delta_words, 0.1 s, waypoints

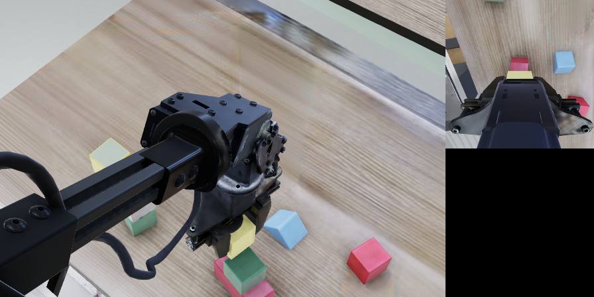R 10 509 266, -2 100 -1, 77 2 64, 29. Camera 603, 0 82 57, 100 0 0

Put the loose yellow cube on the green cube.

R right 7 near 11 tipaway 1 cw 3 close 10
